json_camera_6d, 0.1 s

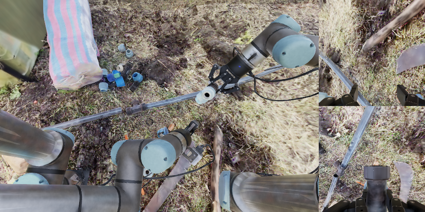R 216 -66 668, -55 58 60, 67 73 -9, 34. L 126 110 664, 43 -5 90, -55 78 30, 70. Camera 872, 0 -42 -91
{"right": {"position": [0.216, -0.066, 0.668], "rotation": [0.493, -0.359, 0.792, 0.675, 0.733, -0.088], "gripper": 0.034}, "left": {"position": [0.126, 0.110, 0.664], "rotation": [0.714, 0.628, -0.309, -0.552, 0.776, 0.304], "gripper": 0.070}}

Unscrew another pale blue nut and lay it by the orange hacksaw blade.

{"right": {"position": [0.216, -0.066, 0.668], "rotation": [0.493, -0.360, 0.792, 0.675, 0.732, -0.087], "gripper": 0.000}, "left": {"position": [0.158, 0.009, 0.607], "rotation": [0.767, 0.583, -0.269, -0.403, 0.764, 0.504], "gripper": 0.070}}
